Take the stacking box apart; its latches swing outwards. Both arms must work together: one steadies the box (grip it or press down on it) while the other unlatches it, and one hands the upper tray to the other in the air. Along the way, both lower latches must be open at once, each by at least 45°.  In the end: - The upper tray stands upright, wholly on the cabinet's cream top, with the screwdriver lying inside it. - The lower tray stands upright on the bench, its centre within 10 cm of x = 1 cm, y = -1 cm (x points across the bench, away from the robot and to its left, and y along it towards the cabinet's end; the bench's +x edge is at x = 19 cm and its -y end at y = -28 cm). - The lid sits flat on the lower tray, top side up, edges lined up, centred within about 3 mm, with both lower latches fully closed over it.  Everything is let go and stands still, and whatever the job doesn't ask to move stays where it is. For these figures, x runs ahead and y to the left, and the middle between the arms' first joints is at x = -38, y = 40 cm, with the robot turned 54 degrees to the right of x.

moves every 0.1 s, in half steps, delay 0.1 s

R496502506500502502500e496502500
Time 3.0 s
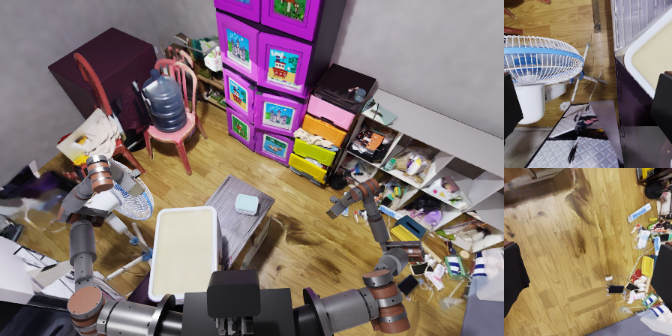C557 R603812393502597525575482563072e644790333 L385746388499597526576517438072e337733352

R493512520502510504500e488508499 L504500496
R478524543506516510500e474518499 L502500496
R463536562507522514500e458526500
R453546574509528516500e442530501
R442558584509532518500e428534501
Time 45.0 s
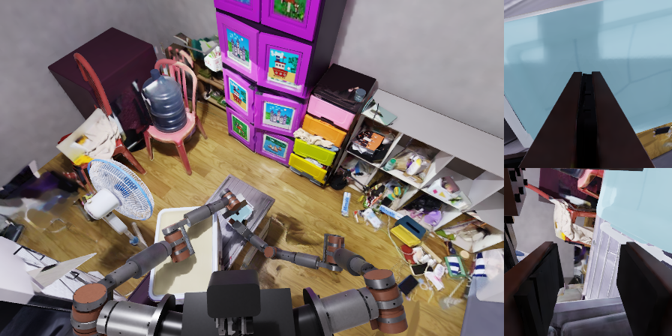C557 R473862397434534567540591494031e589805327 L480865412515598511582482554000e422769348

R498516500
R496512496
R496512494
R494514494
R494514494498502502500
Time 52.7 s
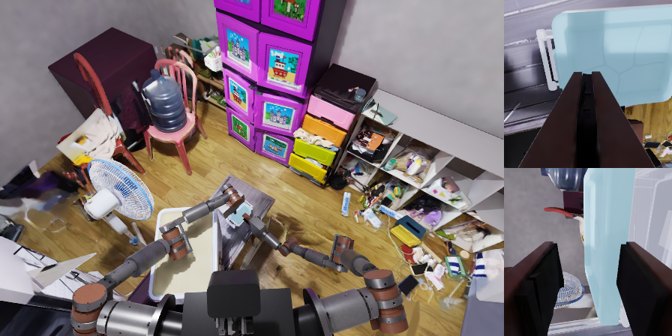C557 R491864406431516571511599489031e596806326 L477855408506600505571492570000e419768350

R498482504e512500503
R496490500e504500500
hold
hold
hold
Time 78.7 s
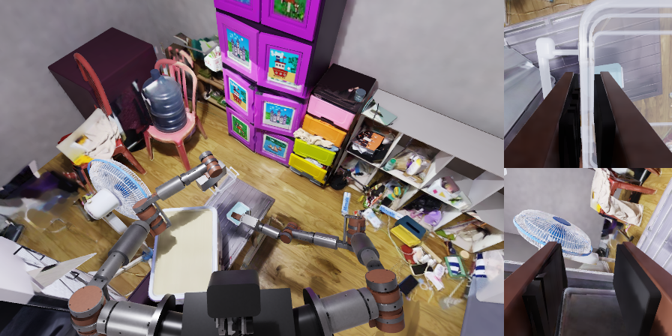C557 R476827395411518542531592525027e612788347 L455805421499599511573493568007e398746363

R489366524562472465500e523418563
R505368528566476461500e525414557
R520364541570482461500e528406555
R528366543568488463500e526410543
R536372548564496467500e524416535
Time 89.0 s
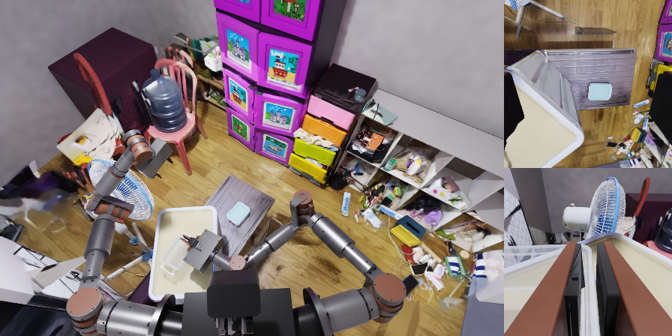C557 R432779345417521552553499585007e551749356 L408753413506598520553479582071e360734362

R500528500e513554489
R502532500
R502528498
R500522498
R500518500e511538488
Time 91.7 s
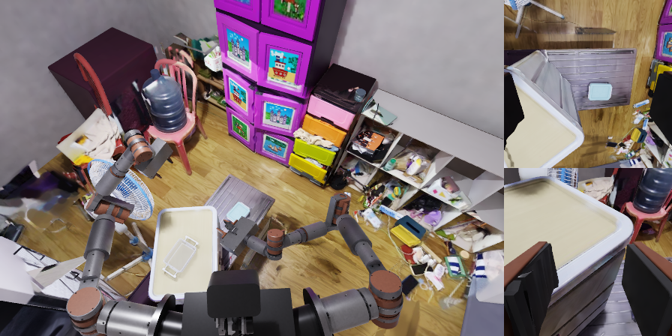C557 R472789363428544554561501580038e590771361 L408753413506598520553479582071e360734362

R575516523496504492500e570510493
R530506509e524504497
R504502502
hold
hold
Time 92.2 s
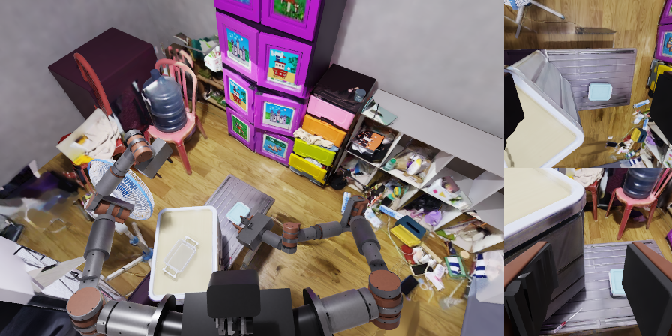C557 R486792368432549555563500578038e604774359 L408753413506598520553479582071e360734362

hold
R494508504e498508496
R477530517496506506500e491534478
R461564530491514514500e482568453
R454604534489518514500e477594427
R459646524488520509500e474608401
R468686503488518507500e473614377
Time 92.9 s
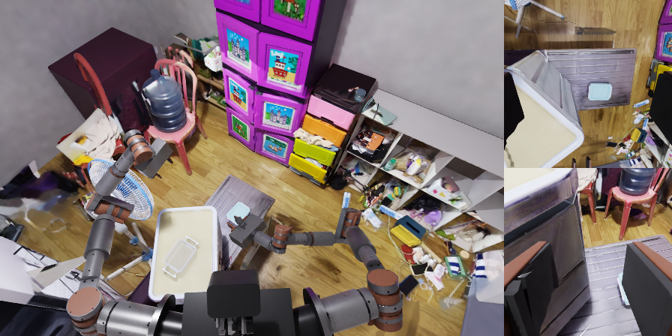C557 R476812376434546560571511570038e600791344 L408753413506598520553479582071e360734362

R479706475490514502500e476602361
R497726436486510493500e477590351
R504714402486504489500e478570355
R511688386486498489500e482550369
R513642396488496489500e488530401
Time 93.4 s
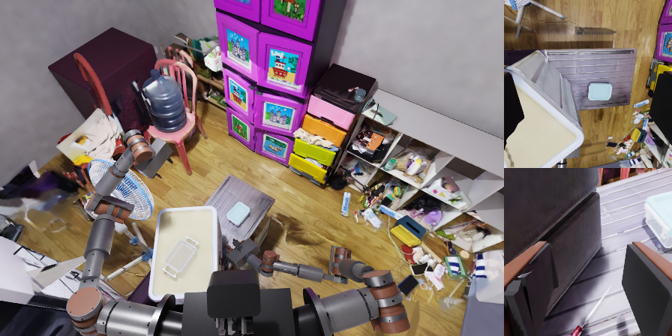C557 R474862362440553560576514564038e595812314 L408753413506598520553479582071e360734362

R507584428492498494500e491516438
R503532470e497506476
R502506494
hold
hold
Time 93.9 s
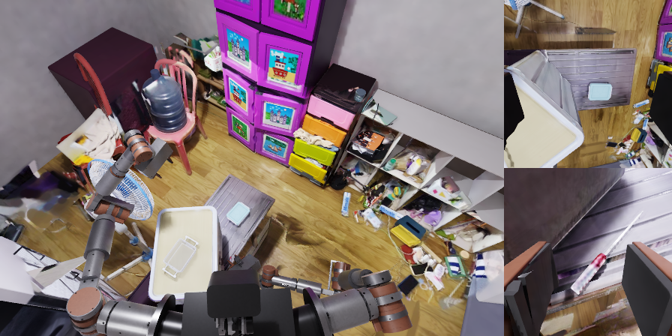C557 R475877350441558556575514564038e592815302 L408753413506598520553479582071e360734362

hold
R491512512498500498500e483496513
R476530535494502492500e454488534
R472528539496502492500e448484536
R483508519e475492517
R496500506
hold
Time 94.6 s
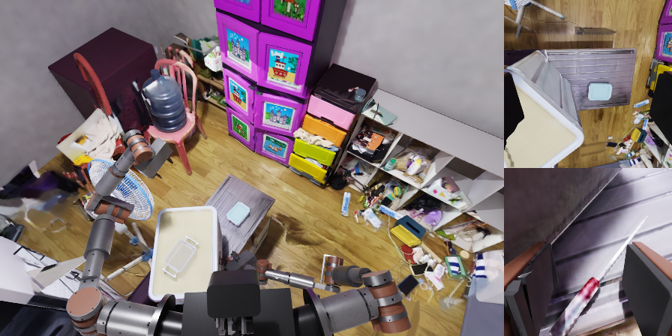C557 R471882357445562556577512563038e586813306 L408753413506598520553479582071e360734362

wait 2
R500502500
R500504500
R500504500
R500506500
R500506500
R500504500
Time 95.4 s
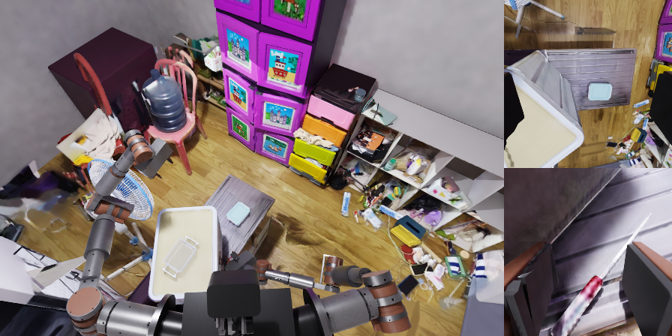C557 R471883356444562556576512563038e585813306 L408753413506598520553479582071e360734362

R500504500
hold
R500502500
R500504500
R500506500
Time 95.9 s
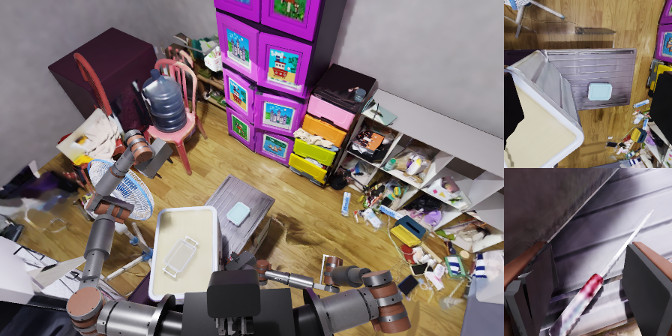C557 R471883356444562556576512563038e585813306 L408753413506598520553479582071e360734362

R500504500
R500500500
hold
R502500500
R502498498
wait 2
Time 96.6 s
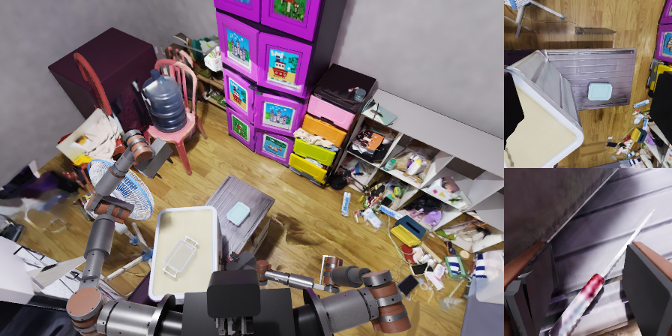C557 R471884356444561556576512563038e585813306 L408753413506598520553479582071e360734362

hold
hold
R502500500500500500486
R502500498500500500486
R502500496
R502500498498500500488
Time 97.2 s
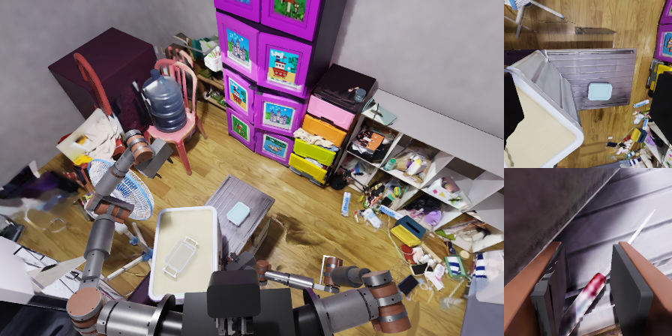C557 R471883356444561556577512563023e585813305 L408753413506598520553479582071e360734362

R502502500498500500488
R500502500500500500485
R500502500502500498488
R500500500500500500492
R500500500500500500492
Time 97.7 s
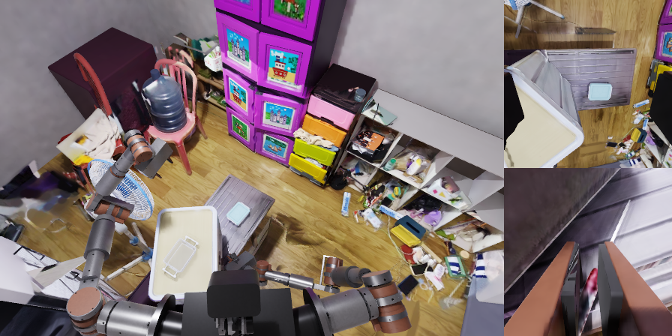C557 R471883355444562555577513563009e585813305 L408753413506598520553479582071e360734362

R500500502500500500492
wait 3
R500496500
R502492502
R503486514
R505482524
R508470542
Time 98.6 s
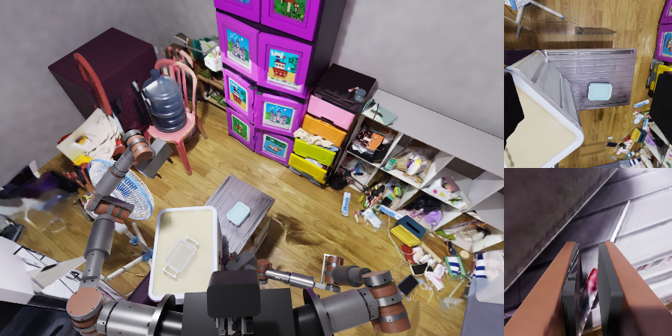C557 R472882357444562555577513563009e586813307 L408753413506598520553479582071e360734362

R511462557
R506476536
R500494510
R500500500
hold
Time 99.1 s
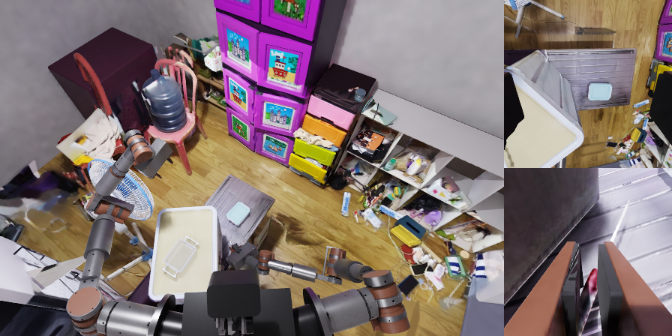C557 R473876365444562555577513563008e589811315 L408753413506598520553479582071e360734362

hold
R500452502502500500492
R500404502504502502492
R502390504506502504492
R502390504506502504492
R500390504
R500390506504502502492
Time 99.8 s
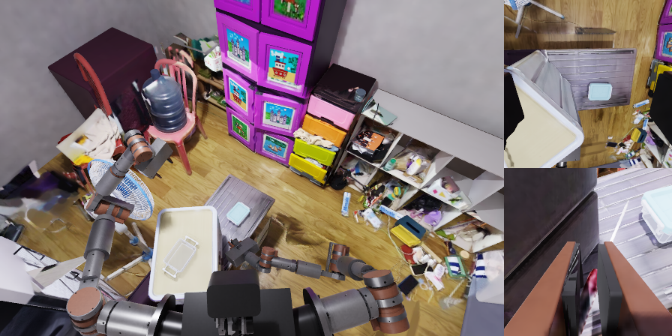C557 R474849365444559558578512562008e592809320 L408753413506598520553479582071e360734362

R500388506508502504492
R500388504506500504492
R500388504504500504492
R502388508506502502492
R494388502
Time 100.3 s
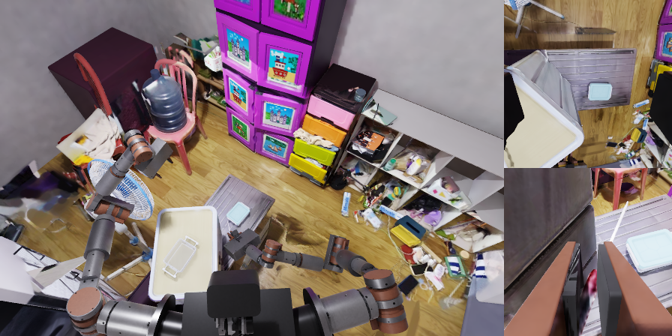C557 R475822366444555562578511561008e590805327 L408753413506598520553479582071e360734362

R488388495502496502492
R482394489498490498492
R475396485494486494492
R463394476490480490493e429426563
R459396470489476487493e423414563
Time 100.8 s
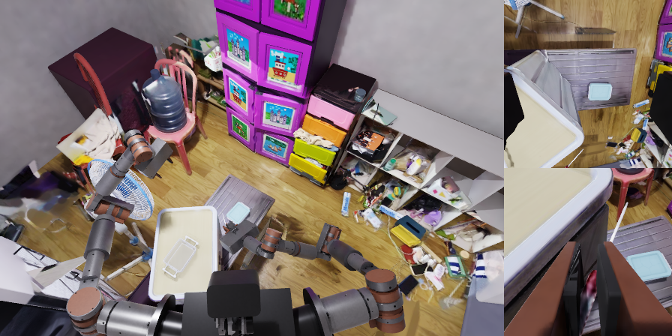C557 R470792362441561553572509569008e574792339 L408753413506598520553479582071e360734362

R455396468489472487493
R452402464487472485493
R452400462485472485493
R452398460485470485493e426382533
R471440479492484492500e463422524
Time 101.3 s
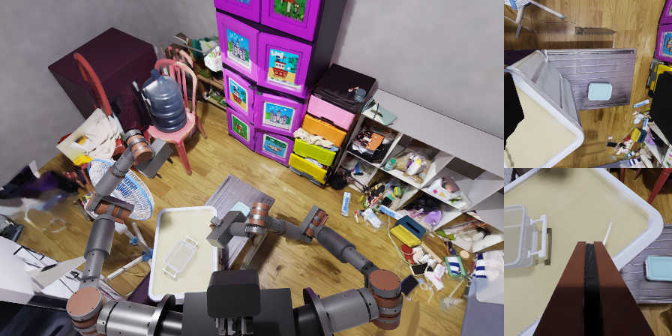C557 R460770353441575530554510583000e556772348 L408753413506598520553479582071e360734362

R492480500
hold
hold
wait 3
R500500500500500500533
R500500500500500500533
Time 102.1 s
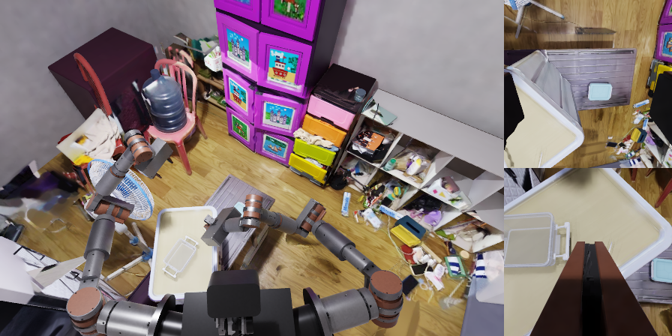C557 R457764351441576526551511586014e552763350 L408753413506598520553479582071e360734362

R500500500500500500519
hold
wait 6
R500516500502506498500e500508496
R506558502506518494500e503528486
R512596501510528492500e507548474
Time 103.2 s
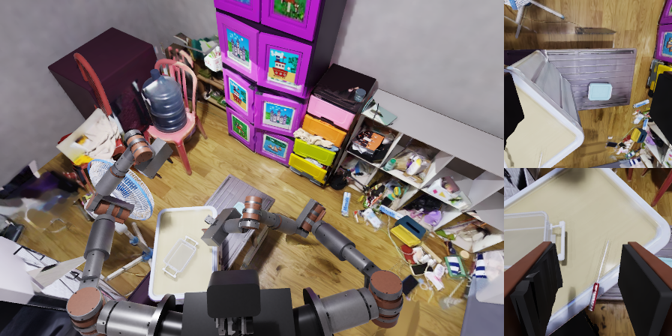C557 R458770352445577532557507582033e552766349 L408753413506598520553479582071e360734362

R514606493514530495500e510558466
R515590487514526499500e510554466
R511556486508516500500e507534478
R504520492e502514492
R500504498
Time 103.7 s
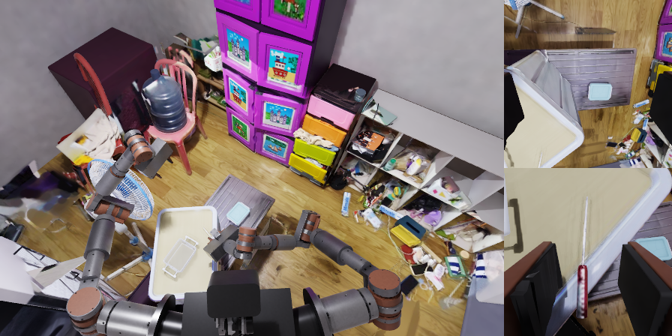C557 R461789350454575548572499570033e553776343 L408753413506598520553479582071e360734362

hold
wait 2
R496506502e498506492
R486516503500504500500e491518478
R486520501500506500500e487518473
R494512498e495510488
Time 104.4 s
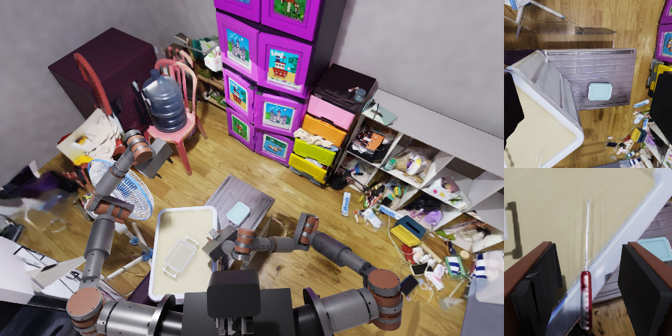C557 R459790351455574549573500568033e552778341 L408753413506598520553479582071e360734362

hold
hold
hold
hold
R500502500500500500490
R500504502500500500490
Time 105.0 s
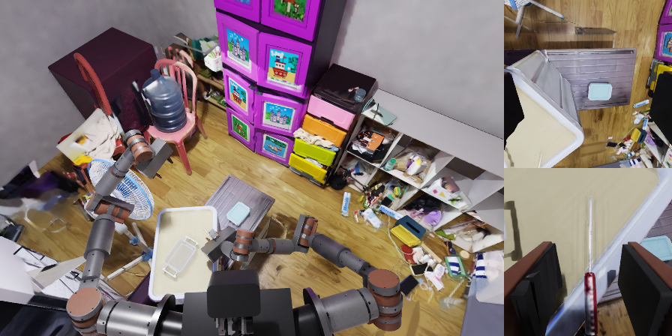C557 R459791351455574550574500567029e552779339 L408753413506598520553479582071e360734362

R500504500
R500504500e505488514
R500504500e505484518
R502502502
R500504500
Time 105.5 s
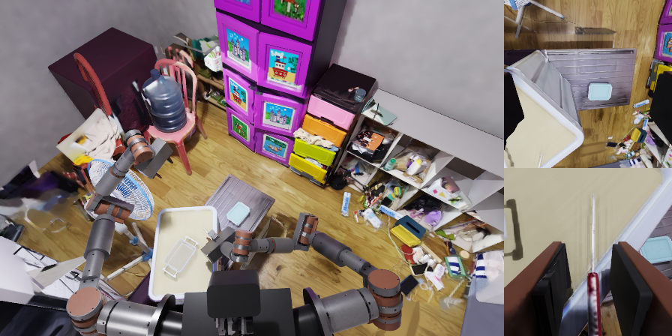C557 R458792350455574550574500568023e552777341 L408753413506598520553479582071e360734362

R500504500
R500506500e505490512
Re505484516
R502502504
R500502502
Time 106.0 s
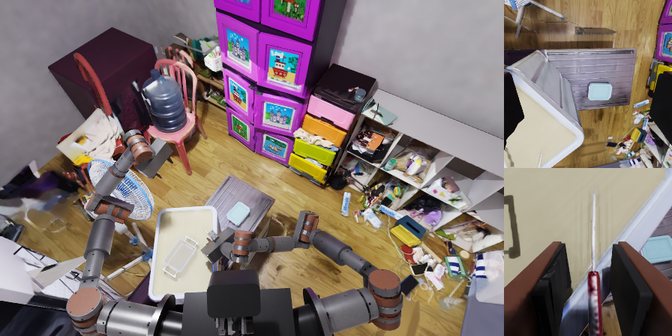C557 R458793350455574550574500568023e553776343 L408753413506598520553479582071e360734362

R500504500
R500504500
R500504500e504488510
R500504500e503486514
R500504502
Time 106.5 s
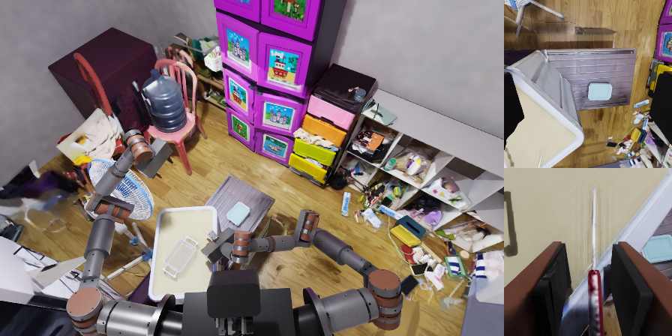C557 R458794350454574550574500568023e554775344 L408753413506598520553479582071e360734362

R500506500
R500504500
R500502500
R500504500
R502506500e503488512
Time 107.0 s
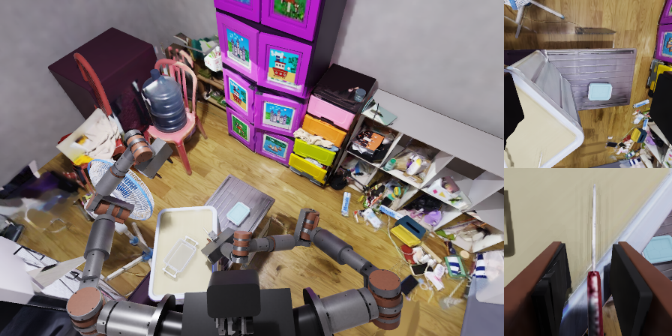C557 R458795350454574550573500568023e554774345 L408753413506598520553479582071e360734362

R502504500e503486514
hold
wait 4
R500502500
R500504500
R502504502
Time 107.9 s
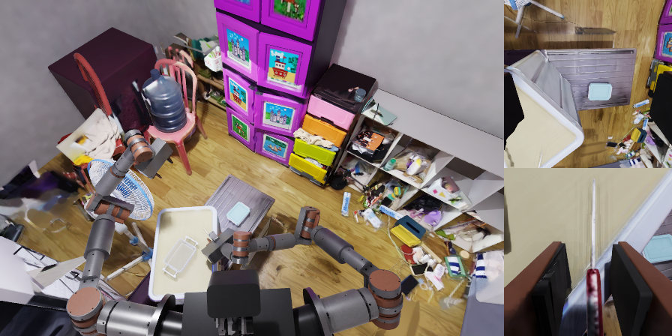C557 R458796350454574550573500568023e555773346 L408753413506598520553479582071e360734362

R500504500
R500504500
Re502490508
R500504500e502488510
R500500500
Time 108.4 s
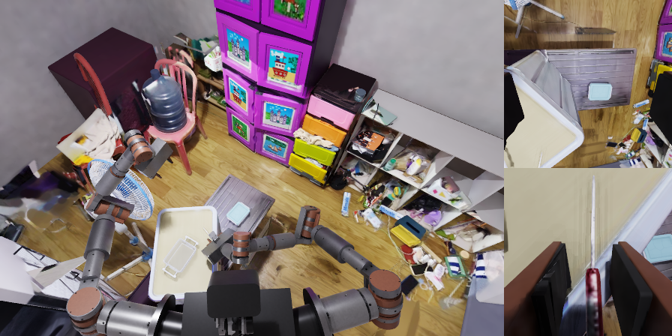C557 R458797351454574550574500568023e555773347 L408753413506598520553479582071e360734362

R500500500
hold
R502500500
R502498498
hold
R500498500500500500487
R500498500500500500487
R500500500500500500486
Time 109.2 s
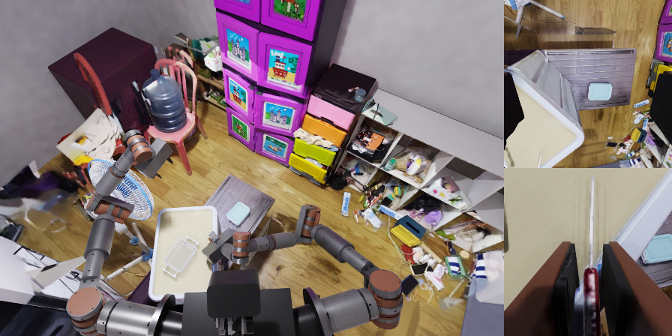C557 R458797351454574550574500568012e556772348 L408753413506598520553479582071e360734362

R500500500500500500490
R500500500500500500492
R500500500500500500492
R500500500500500500492
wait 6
R498492500
R498484500
R478458495500484500492
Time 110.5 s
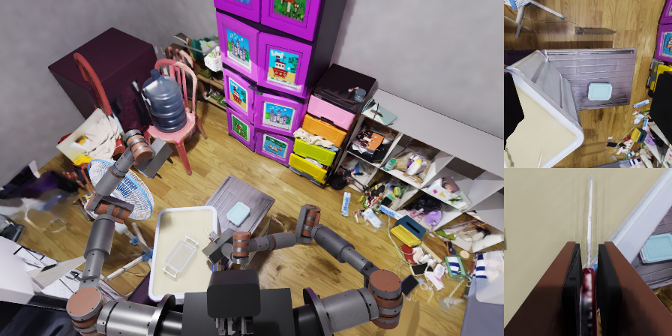C557 R459796351455574550574500567008e555771348 L408753413506598520553479582071e360734362

R458434490500468500492
R456428492500466502492
R456430490500466502492
R456428492500466500492e491438526
R454426492500464500492e491432526
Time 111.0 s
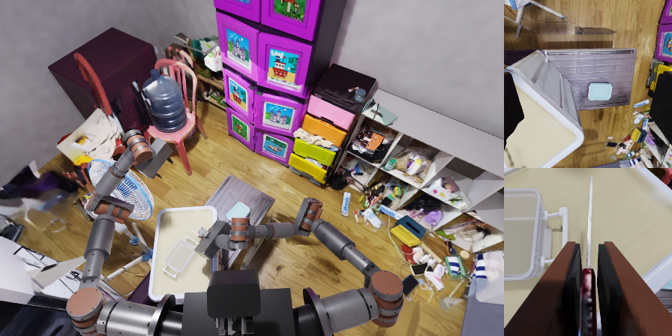C557 R447778347441574532548500588008e553761352 L408753413506598520553479582071e360734362

R476456499502480500492
R496488502
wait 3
R498500498500498500492e500500500
R494504492502492496492e498494500
R491512486506482492492e494488502
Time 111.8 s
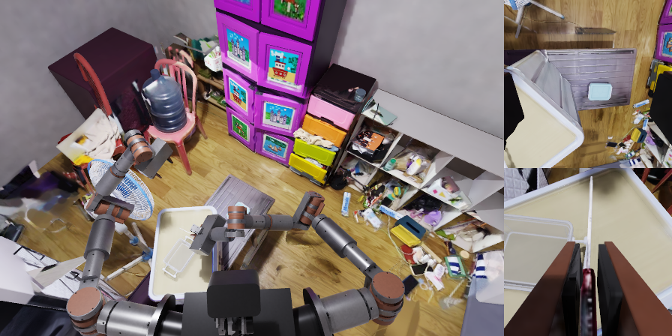C557 R444772346439574527539499592008e551753355 L408753413506598520553479582071e360734362

R487514481509472488492e494484502
R485516477509466486492e490478502
R483516475509462486492e490474502
R483516475511460486492e488472501
R483516477511460488492e488470499
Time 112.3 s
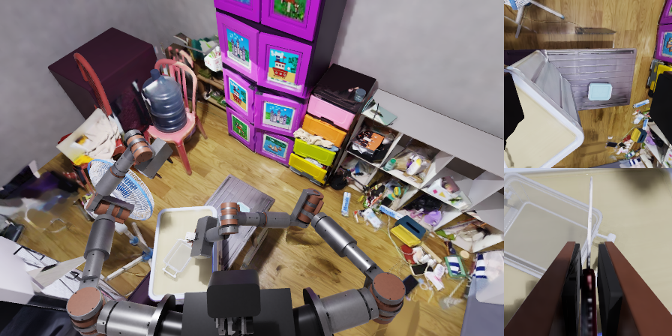C557 R440777341441580514508488599008e550748355 L408753413506598520553479582071e360734362

R481512477511458488492e488468499
R483510481510460490492e486468497
R483506483508462494492e490472500
R484502489508466496492e492474500
R484500493506472498492e492476498
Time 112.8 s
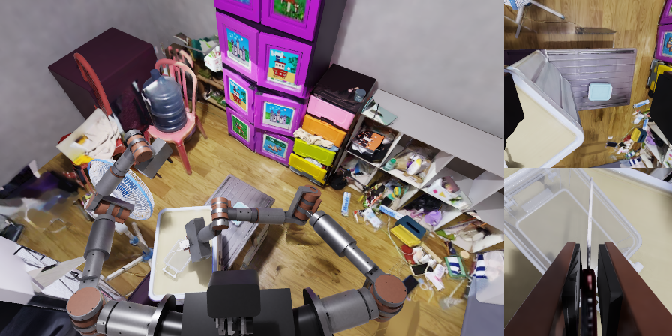C557 R435780335445584500469480593008e547741355 L408753413506598520553479582071e360734362

R488498495506478500492e494482500
R490498496504484500492e496486500
R494500498502490500492e496492500
Re500496500
hold
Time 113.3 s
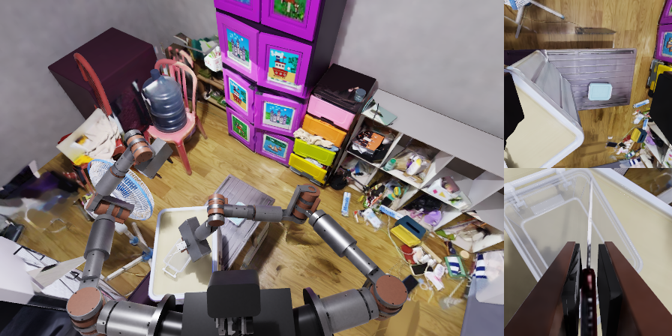C557 R433779334446584495454476586008e545737354 L408753413506598520553479582071e360734362

hold
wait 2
R500506498
R498514494500500498492
R498518494
R496520492502498498492
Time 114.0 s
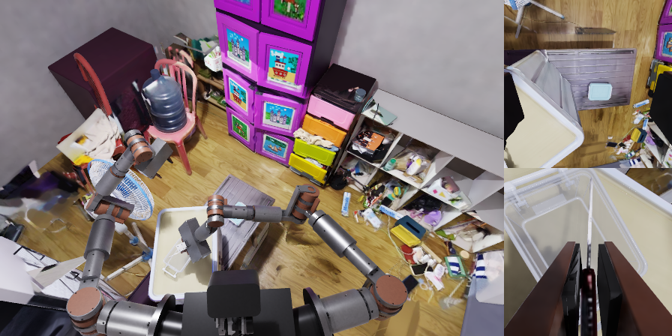C557 R433781333446584494454477586008e545737354 L408753413506598520553479582071e360734362

R498522496
R500524498
R494520496
R486514493
R488514493498500502492
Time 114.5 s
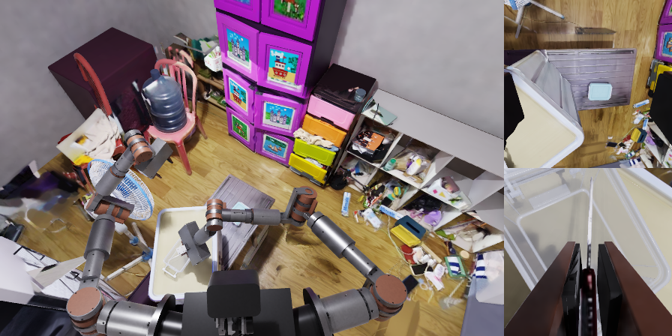C557 R431787332447585495453476585008e544740353 L408753413506598520553479582071e360734362

R498518498
R502520500498500504492e512506507
R500520500e514508509
R502514502500500502514
hold
